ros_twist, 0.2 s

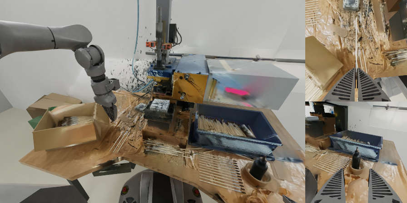R -66 -410 136, 87 2 -49, 8 -99 10, 73. L 275 262 158, 10 -4 -99, -41 -91 -1, 4. Base. Camera -236 27 588, 85 3 -53, 3 -100 -1

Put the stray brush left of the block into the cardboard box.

right_twist: {linear: {x: 0.000, y: 0.000, z: 0.000}, angular: {x: 0.00, y: 0.00, z: 0.00}}
right_gripper: {position: 0.074}
left_twist: {linear: {x: -0.015, y: 0.178, z: 0.085}, angular: {x: -0.01, y: 0.09, z: -0.20}}
left_gripper: {position: 0.000}
cmd_vel: {linear: {x: 0.000, y: 0.000}, angular: {z: 0.00}}
